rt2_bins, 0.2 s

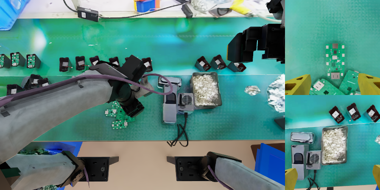R 274 -275 306, 47 -1 -89, -2 -100 0, 94. L 237 38 54, 10 -16 -98, -82 -57 1, 57. Camera 57 -3 561, 40 0 -92, 0 -100 0

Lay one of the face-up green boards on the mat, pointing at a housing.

0 128 128 128 128 128 128 0 128 128 123 128 129 128 103
